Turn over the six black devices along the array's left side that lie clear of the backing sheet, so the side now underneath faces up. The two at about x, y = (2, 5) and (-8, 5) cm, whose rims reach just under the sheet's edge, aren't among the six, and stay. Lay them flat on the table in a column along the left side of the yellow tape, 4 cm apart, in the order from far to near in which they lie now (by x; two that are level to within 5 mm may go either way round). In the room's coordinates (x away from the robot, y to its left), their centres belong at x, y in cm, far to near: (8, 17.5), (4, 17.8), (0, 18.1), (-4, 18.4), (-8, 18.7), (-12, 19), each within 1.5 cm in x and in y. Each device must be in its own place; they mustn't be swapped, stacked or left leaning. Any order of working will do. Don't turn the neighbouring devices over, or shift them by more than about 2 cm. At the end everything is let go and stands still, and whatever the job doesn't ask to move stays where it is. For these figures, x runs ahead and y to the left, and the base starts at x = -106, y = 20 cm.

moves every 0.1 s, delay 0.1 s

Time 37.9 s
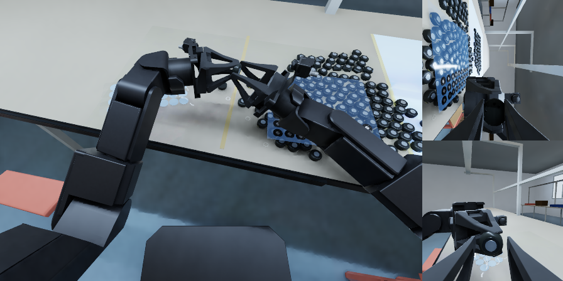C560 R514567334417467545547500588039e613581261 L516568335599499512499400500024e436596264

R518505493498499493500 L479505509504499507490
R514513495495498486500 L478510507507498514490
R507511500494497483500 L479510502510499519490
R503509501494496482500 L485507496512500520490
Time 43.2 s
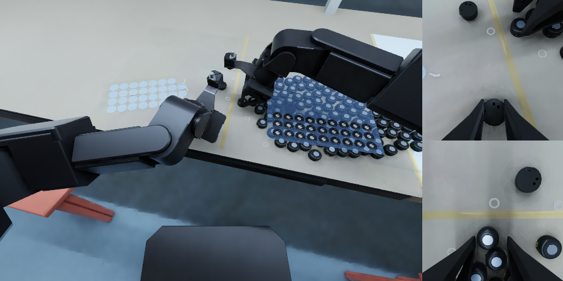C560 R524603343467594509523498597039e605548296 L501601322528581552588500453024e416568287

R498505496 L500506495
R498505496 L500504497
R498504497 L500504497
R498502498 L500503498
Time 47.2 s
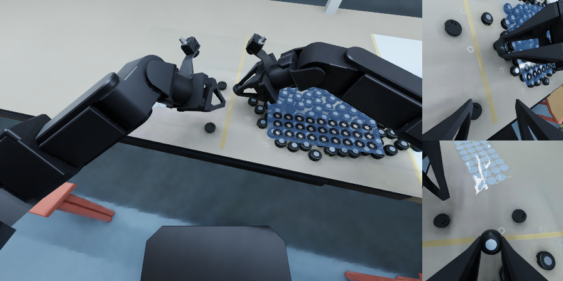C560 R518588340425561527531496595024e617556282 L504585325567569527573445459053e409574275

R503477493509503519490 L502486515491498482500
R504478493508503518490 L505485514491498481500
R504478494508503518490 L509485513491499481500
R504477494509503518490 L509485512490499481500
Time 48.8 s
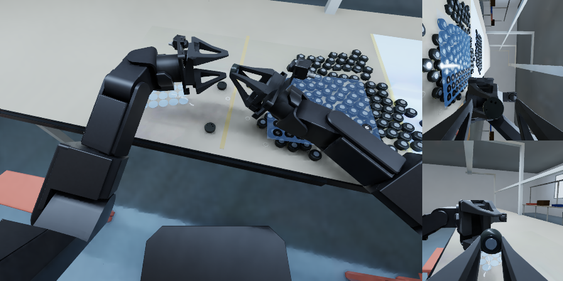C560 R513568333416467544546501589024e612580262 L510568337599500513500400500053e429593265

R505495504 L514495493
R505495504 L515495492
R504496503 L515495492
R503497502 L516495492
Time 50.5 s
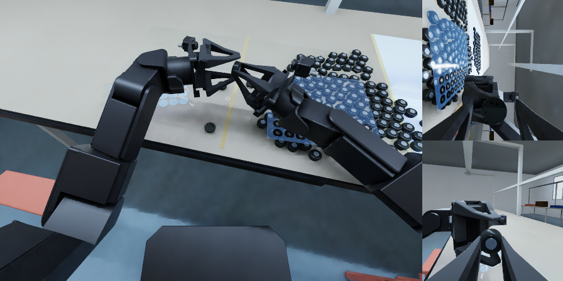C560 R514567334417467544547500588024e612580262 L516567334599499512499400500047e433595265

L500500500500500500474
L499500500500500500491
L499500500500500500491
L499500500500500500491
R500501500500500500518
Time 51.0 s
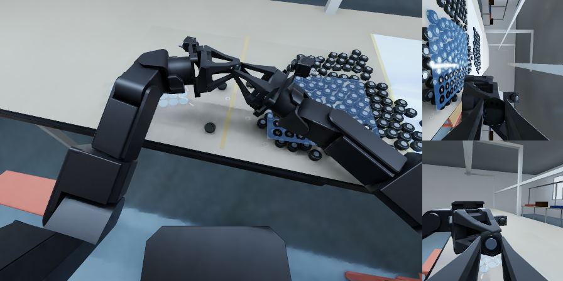C560 R514567334417466544547500588024e612580262 L516567334599499512499400500024e433595265

R500500500500500500518
R500500500500500500514
hold
hold
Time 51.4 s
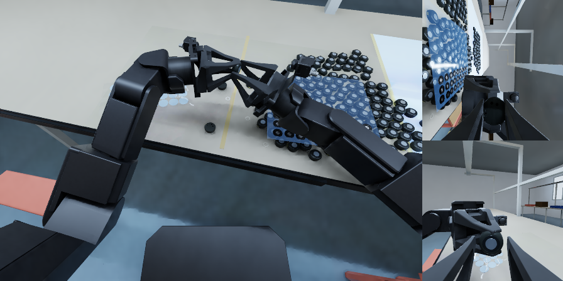C560 R514567334417466544547500588039e613580262 L516567334599499512499400500024e433595265

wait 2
R509500495 L491501505
R518500491 L482501510
R520505493496500493500 L481504512503499506490
R516511497493499486500 L480510514506498514490
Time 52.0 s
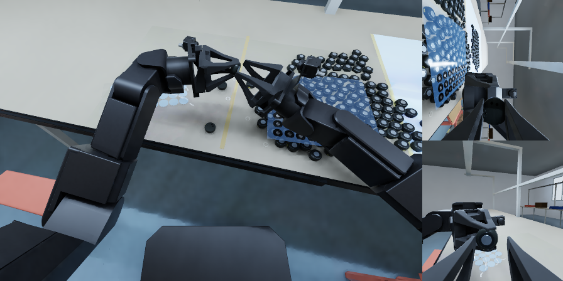C560 R517567333417468545548500588039e615579261 L514567334599499511499400500024e432594266

R510508500493498484500 L486509510510499518490
R507508502493498482500 L492508506511500519490
R505506503494498482500 L494511503511501519490
R503510502493498482500 L495509502512501519490
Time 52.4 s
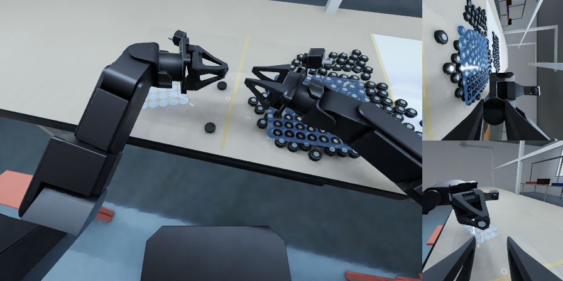C560 R522572335412494547547500588039e622572261 L509573338597521514523403490024e424589269

R503511503492498482500 L495508503511501518490
R504511503492498483500 L496508502511501518490
R504510504493498482500 L496509502512500519490
R504512504492498482500 L496509501512501519490
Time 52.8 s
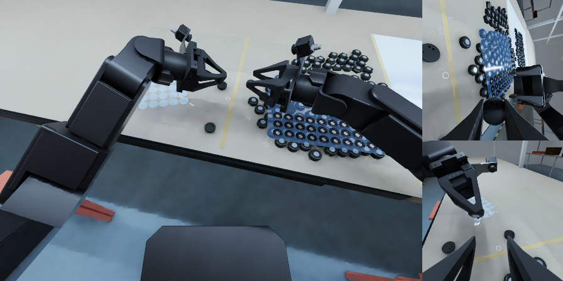C560 R524578337414523545546499589039e624565265 L508579339588543518546415476024e419583273

R504511505492498482500 L496508500511501518490
R506513506492498482500 L496508502511501518490e495486513
R505514506491498482500e494491517 L496508502511501519490
R506517509491500482500e491493518 L498509501510501518490
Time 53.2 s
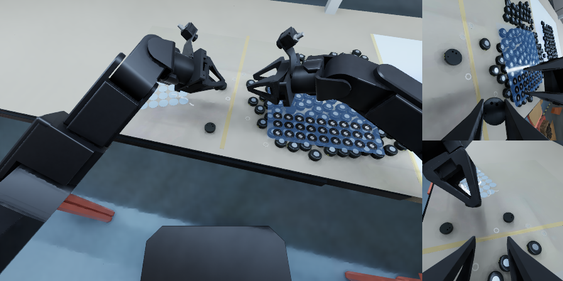C560 R526582338422550538543497590039e623560272 L507585339574562526567434466025e417578278

R503516509491500483500 L498508500511502518490
R498514507491498483500 L496509501511501519490
R498514508491498483500 L496510501511501519490
R500516508491499483500 L498509501511502518490
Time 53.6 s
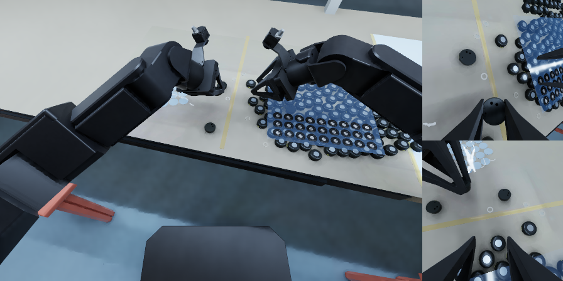C560 R529588341439573530542497591039e620556279 L506590339556575535581459458025e417573283

R500517507491499483500 L497510501510501518490
R499516505491499484500 L497509501509501517490
R497511505494499490500 L500504500506502511490
R497509503495499492500 L502502501505501509490
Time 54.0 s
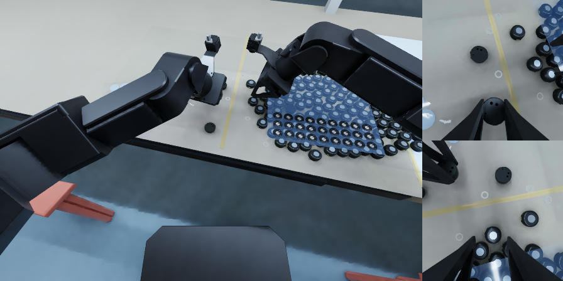C560 R530593343457588521540498592039e615553287 L505595339538581544587484454025e419569288

R500511501495500490500 L500501503507500510490
R498510502495499490500 L504502501506502510490
R496507501497499494500 L506500500504502505490
R497507502e496489509 L506500501
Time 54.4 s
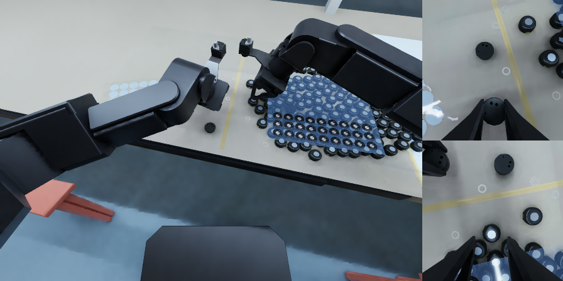C560 R531596344467593516540499592039e611551291 L504598339527583549588499453025e420566291

R499509500e499489506 L504501503
R503509500 L503504502
R503507501 L503502501
R503506500 L502502501
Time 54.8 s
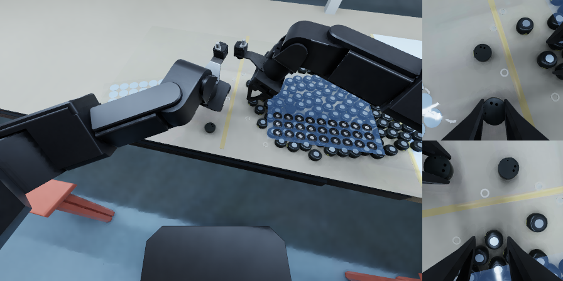C560 R529597343468593515539499592039e610549293 L504597340528582551588499453025e421566291

R502505500 L503501501
R502505500 L503501501
R502505500 L503501501
R503505500 L503501501
R502503500 L502500501
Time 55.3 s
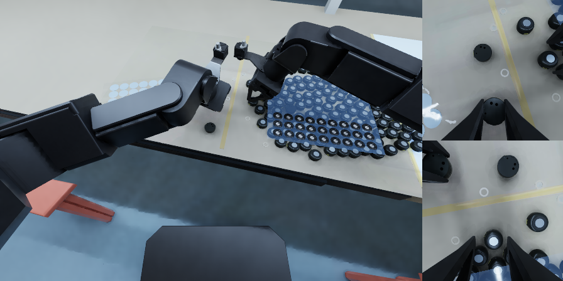C560 R529598343468594514539499592039e610549293 L504598340527582551588499453024e421566291

hold
hold
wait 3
R501505500 L502505500
R502508500 L502508499
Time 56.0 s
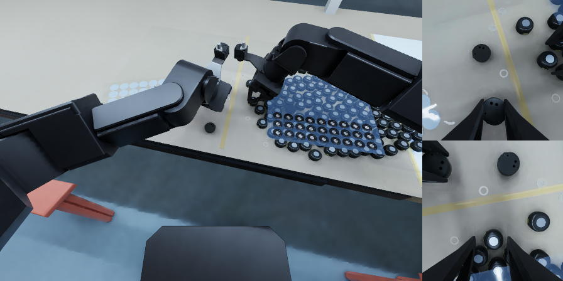C560 R529599344468594514539499592039e609549293 L505598340528582551588500453024e421566291

R504511499 L502510498
R503508499 L501509497
R503509498 L500509498
R502511497e500499500 L500509498
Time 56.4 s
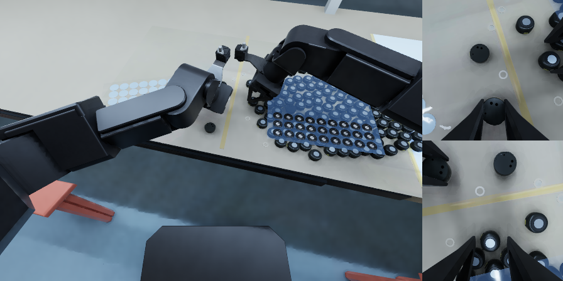C560 R530600345468594515539498592039e609549293 L506600340528581551588500453024e422567291

R502512497e500499500 L499510498
R504510498 L499510497
R504506500 L499508498
R503506499 L500508497
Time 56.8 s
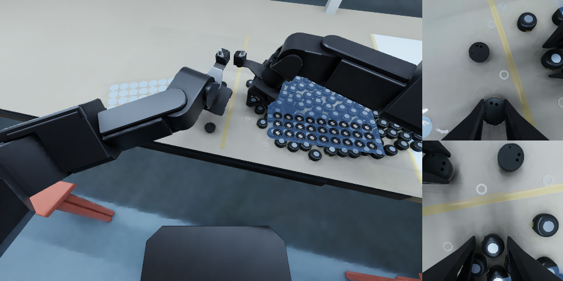C560 R529603344468594514539499592039e609549293 L506602340528581552588500453024e422568290

R503504499 L500506497
R503503500 L500505497
R502503499 L500503498
R502503499 L500503498
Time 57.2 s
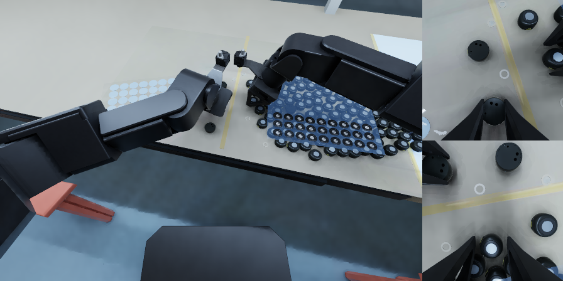C560 R530604344468594515539499592039e609549293 L506603340527581551588500453024e422568290

R502502499 L500503498
R502502499 L500503498
R502502499 L500503498
R502502499 L500502498
R501502499
hold
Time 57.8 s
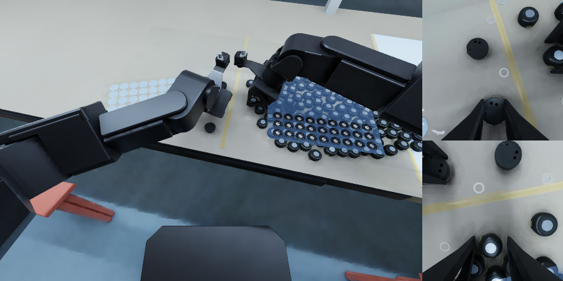C560 R530604344469594515539499592039e609549293 L506603340527582551588500453024e422569290

hold
hold
R500503500
R500505500
R500504499
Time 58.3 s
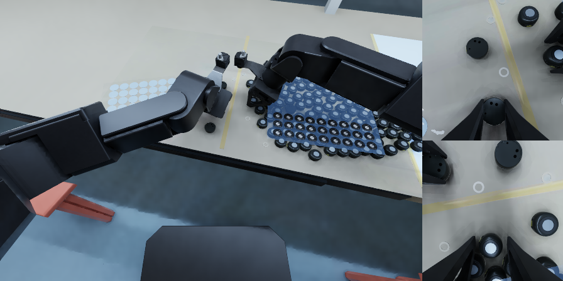C560 R530605344469594515539499592039e609549293 L506604340527582551588500453024e422569290

R500502500
R500502499
R500502500
R500502500
R500502499
R500502500
R500502500
R500502500499500500474 L500500501500500500517
R500502500499500500474 L500500501500500500517
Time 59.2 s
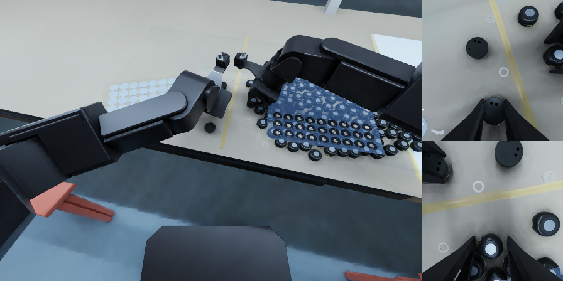C560 R530605344468594515539499592035e609549293 L506604340527582551588500453026e422569290

R500502501500501500484 L500500500500500500513
R500502501500500500491
R500502500500500500491
R500502500499500500491
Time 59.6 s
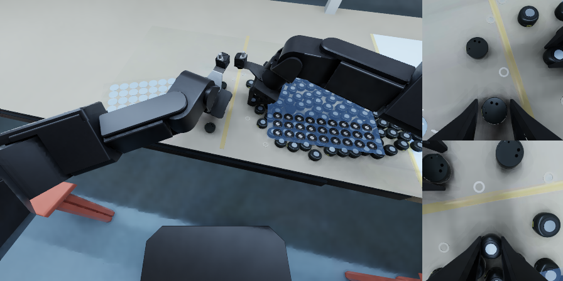C560 R530605344468594515539499592024e609549293 L506604340527582551588500453039e422569290

R500502499
R498489501 L500487501
R496477503 L500475500
R493471503505500507490 L501472502498500493515
R489468503510500514490 L503471504496501487515
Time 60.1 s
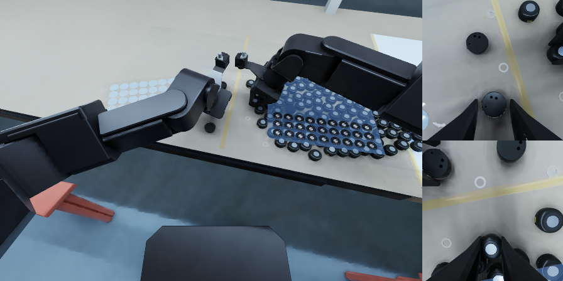C560 R530604343469594512540501592024e610549292 L506602338528584547588497453042e422569290

R492470496511499518490 L496478506494499484509
R493474492510499519490 L493482505492498483500
R492477489510499519490 L488488504491497483500
R490474491511499519490 L488487505491497483500
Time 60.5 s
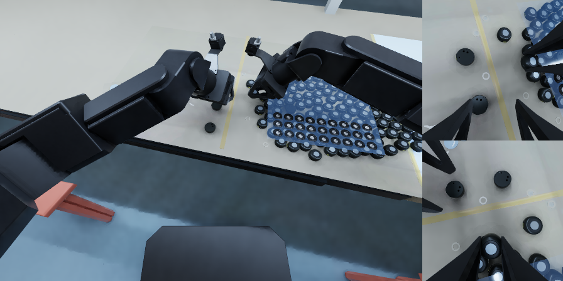C560 R528596344448582525542499591024e616550287 L509592338549579538583471453053e420570287

R490474490511499519490 L488487506491497483500
R490474490511499519490 L488488507491497484500
R491474489510499519490 L487490507490497485500
R491474489510499519490 L487491507490496484500
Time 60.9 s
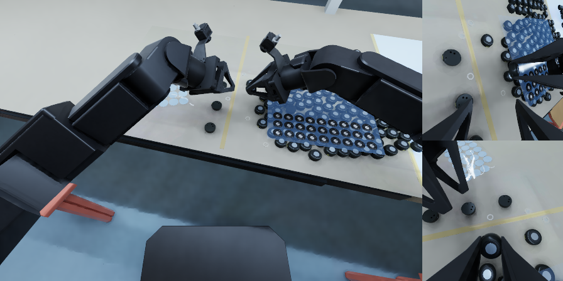C560 R525589342429562535543499590024e621554279 L510585337569568527571444458053e417575281

R491474490511500518490 L488490507491496484500e500516483
R491475490511500518490 L491491506490497484500
R489474489511499519490 L496489504489498482500
R490474490511499519490e499519483 L500487503490499482500
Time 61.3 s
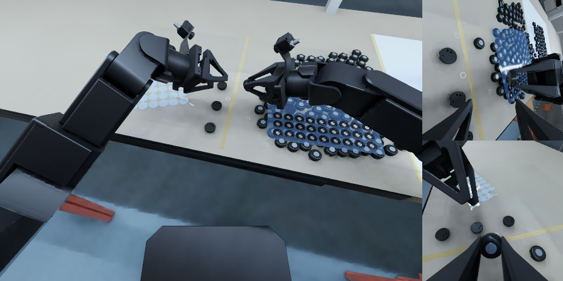C560 R522582339417537542545499589024e624559272 L506580338583553521556424469053e417580275

R490474490510500519490e497521484 L499488503490499482500
R488474490510500520490 L498489503490498483500
R484473489511499520490 L499489503489498483500
R482472490511499521490 L501489501490499482500
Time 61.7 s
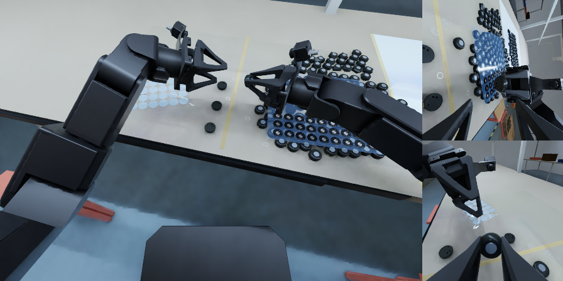C560 R522577337412510547547498588024e623565266 L507574338594532515535408480053e421586271

R481473491510499521490 L502489501490499482500
R482475493510499520490 L503491500489499482500
R485480497510500519490 L505493499490499483500
R490487501508501518490 L506496499491499484500
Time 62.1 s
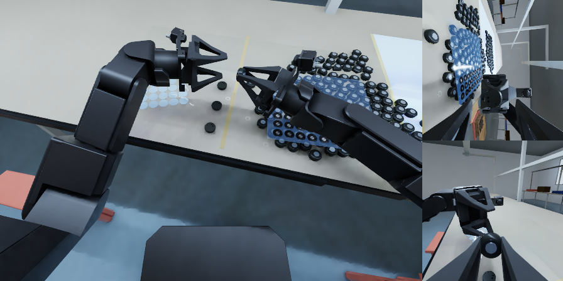C560 R516569333413480546547499588024e619573264 L509569337599509512510401493053e427591267

R495494503504501510490 L509500497494500491500
R497495503502500504490 L509502497497499498500
R500491502 L508500496
R499490502 L508500495e509505497
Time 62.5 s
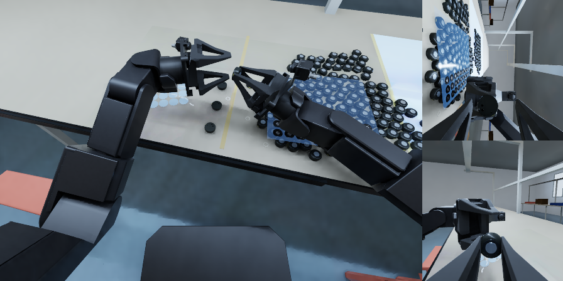C560 R514569333416469545547500588024e615577263 L511569337599499513499400500053e432595265

R499489502 L508499495e509504497
R499489502 L508497494
R498491500 L506498495
R497494499 L507499495
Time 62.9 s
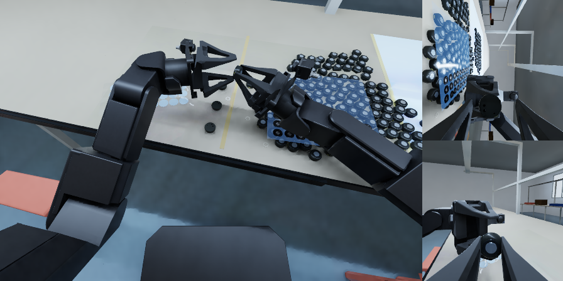C560 R515569334417468545548500588024e615578263 L514569335599499513499400501053e434596264

R498495499 L506499496
R499496500 L505499497
R500497500 L503500497
R500498500 L502500498
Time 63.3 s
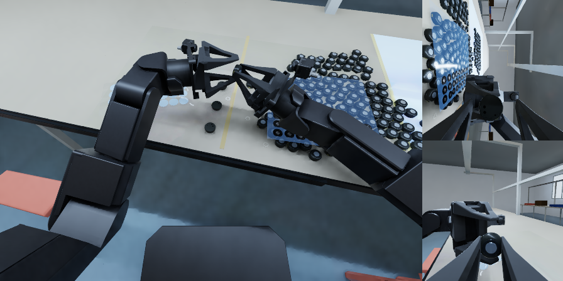C560 R514568334417467545548500588024e614578263 L515569335599499513499400500053e435596264

L502500498
L502500498
L502500498
L502500498
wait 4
L500500500500500500461
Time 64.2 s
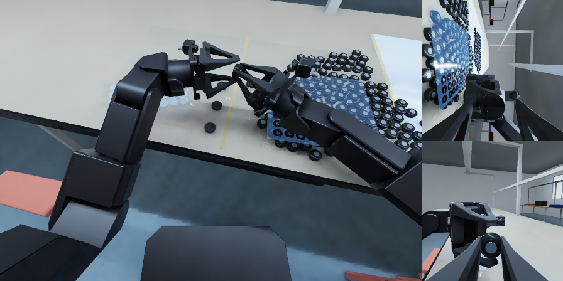C560 R514568334417467545548500588024e614578264 L515569334599499513499400500053e435596263

L500500500500500500461
L500500500500500500474
L500500500500500500491
L500500500500500500491
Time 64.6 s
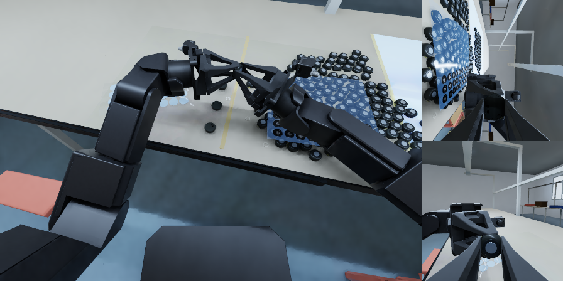C560 R514567334417467545548500588024e614578264 L515569334599499513499400501025e435597263

L500500500500500499491
R500500500499500499518
R500500500499500500518
R500500499500500500514
hold
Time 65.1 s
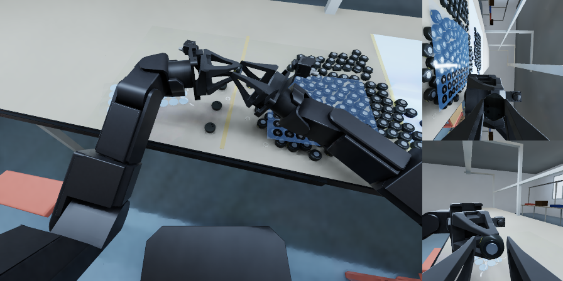C560 R514567334417467545547500588039e614578264 L516569334599499513499400501025e436597263

hold
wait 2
R509501495 L491500505
R518501490 L482500510
R520505497496501494500 L480504514504499508490
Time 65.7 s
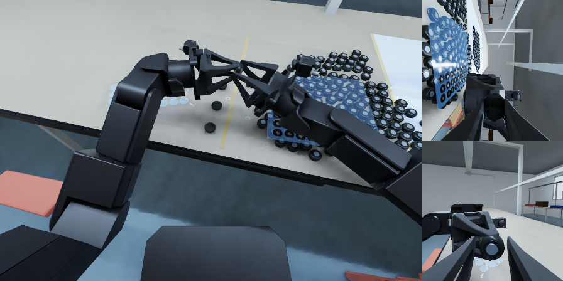C560 R515566333417466544547500588039e615577263 L515568334599497511497400500025e435596264

R520515507491503487500 L481509516507498515490
R515513513490504485500 L484508515511499519490
R511509514490503484500 L490509512511500520490
R509507515490502484500 L493512510510500520490
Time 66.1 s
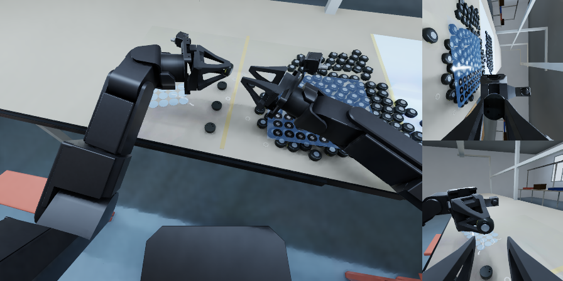C560 R520572335414487550550504587039e620572262 L511572338598514513515402491025e429592267

R509509515490503484500 L492511511511500520490
R508514514489503483500 L492510510511500520490
R507514513488502483500 L492510510511500520490
R508512515489502484500 L492510510511500519490
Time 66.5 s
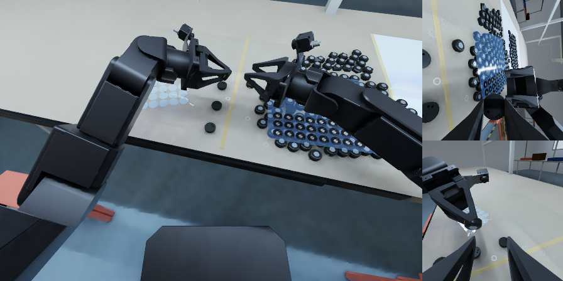C560 R523576342417515553554505584039e622567266 L510578341591537516540411479025e424586273

R509512516489502484500 L493509509512500519490
R509516516488503483500 L493509509512500520490
R509517519488504483500e492492518 L494508508511500520490
R508518519488504483500e489493520 L494508508511500519490e496484514
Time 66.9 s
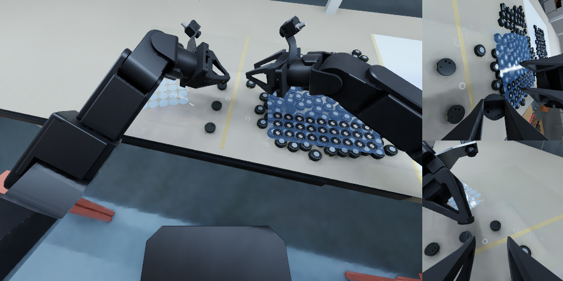C560 R526580347425543551558504582039e621561273 L510584344579557522561428468025e422580279

R504517519488504485500 L494508508512501519490e497486513
R503516518488503485500 L494509507511501518490
R505517519487503484500 L496508507511501519490
R505518519487504484500 L494508508511500519490
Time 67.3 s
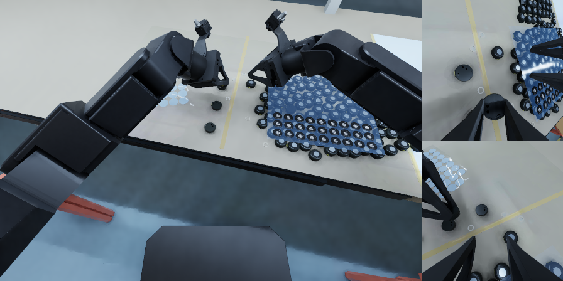C560 R529585353441567544562503578039e617558281 L509589346562572531577451459025e422576284

R504519519488504484500 L494508507511500519490
R504520517488503484500 L494508507511500519490
R505519515489503486500 L497507505509501516490
R504514512492503490500 L498503505507501511490
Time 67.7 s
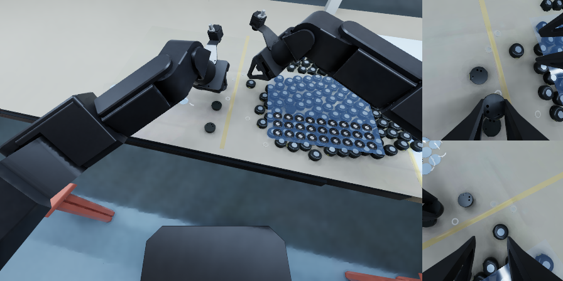C560 R530591358459585534565501576039e610553290 L508594348542580542586478454025e424571289

R504514509493503491500 L497502505506500510490
R503514506493503491500 L497501505506500510490
R501513506494502492500 L500500504506501509490
R501511505495502494500 L501500504505501507490
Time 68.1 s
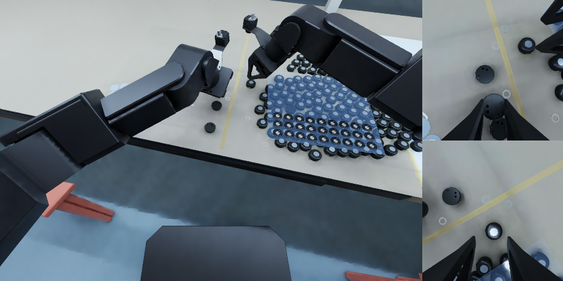C560 R531594360471592527567500574039e605551295 L507597348531582548588494453025e425569291

R503511504497502496500 L501501504503500504490
R502512503e497494505 L500502505
R502512502e498493504 L499502505
R505509501 L499501504
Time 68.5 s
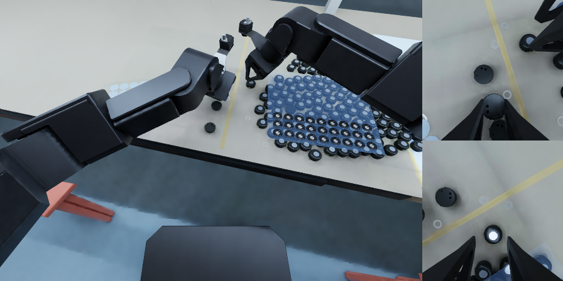C560 R530597361474593525568499574039e603550297 L508598348528582549588499452025e426568292

R507505503 L498500503
R506504502 L499499503
R505504502 L499499504
R505504502 L499498504
R505504502 L499499503
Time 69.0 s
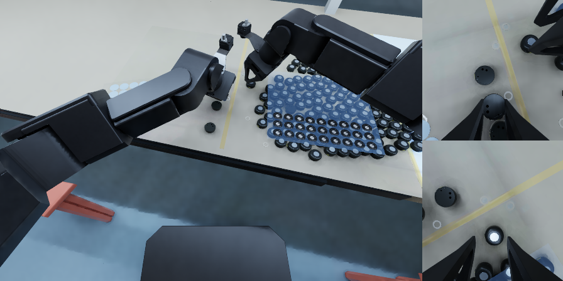C560 R530598361475594525568499574039e602549298 L508599348528582550588499453025e426568292

R505504502
R503502501
L500499502
L500499502
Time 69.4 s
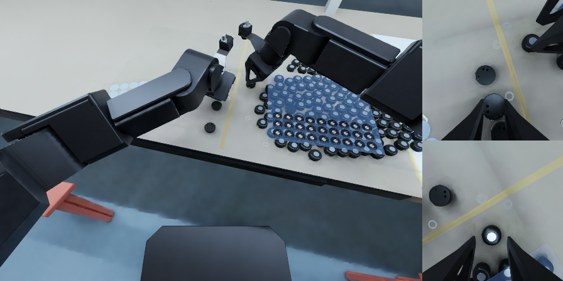C560 R531599361475594524568499573039e602549298 L507599349527582550588500453025e426568292

hold
L500498501
hold
hold
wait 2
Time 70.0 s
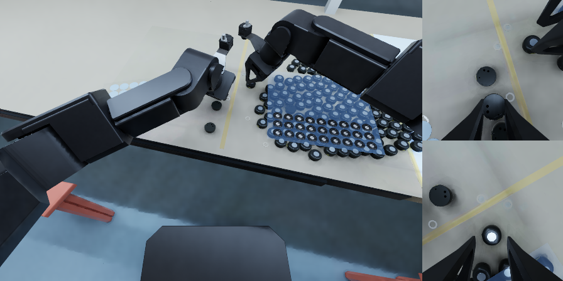C560 R531599361475594524568499573039e602549298 L507599349527582550588500453025e426568293

hold
R500505500 L500503499
R500509499 L499505498
R501512499 L499507497
R501509498 L499507497
R501510498 L498508498
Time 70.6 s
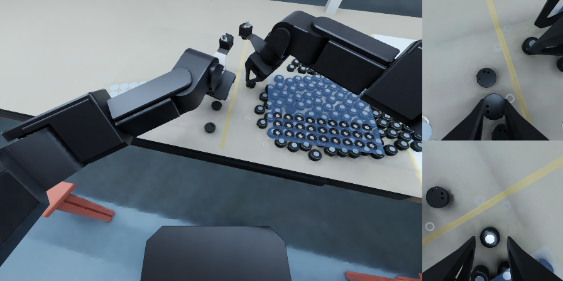C560 R531600362475594525569499573039e602549298 L508598349527581551588500453025e426568293

R501512497 L498511498
R501514497 L498513497
R500513496e499501500 L497515496
R500511497e499500501 L498515495
